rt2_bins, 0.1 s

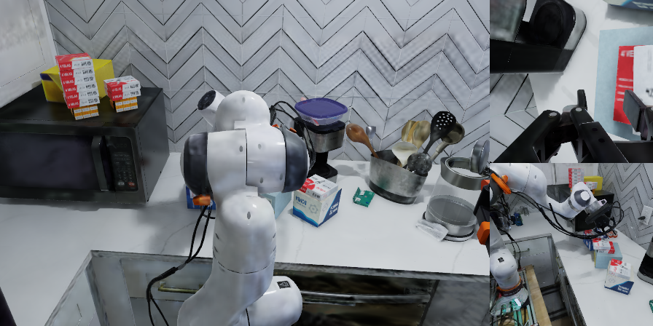R 611 -106 201, 40 -54 -74, -68 38 -63, 41. Camera -502 21 835, 86 -5 -51, -5 -100 1

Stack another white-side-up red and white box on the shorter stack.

0 112 137 127 120 114 128 92
